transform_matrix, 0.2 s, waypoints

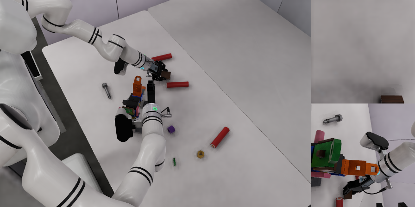R 395 -30 205, 45 82 -36, 17 31 93, 28. L 551 128 25, 62 -3 -78, 60 66 45, 33. Camera 115 -540 935, 29 50 -82, 86 -51 0
right matrix: -0.878 0.173 0.447 0.395 0.479 0.310 0.821 -0.030 0.004 0.935 -0.355 0.205; gripper: 0.028
left matrix: -0.506 0.598 0.621 0.551 0.749 0.662 -0.027 0.128 -0.427 0.452 -0.783 0.025; gripper: 0.033

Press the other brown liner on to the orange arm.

right matrix: -0.877 0.173 0.448 0.395 0.480 0.309 0.821 -0.030 0.004 0.935 -0.354 0.205; gripper: 0.027
left matrix: -0.507 0.598 0.621 0.552 0.747 0.664 -0.028 0.127 -0.429 0.450 -0.783 0.026; gripper: 0.022
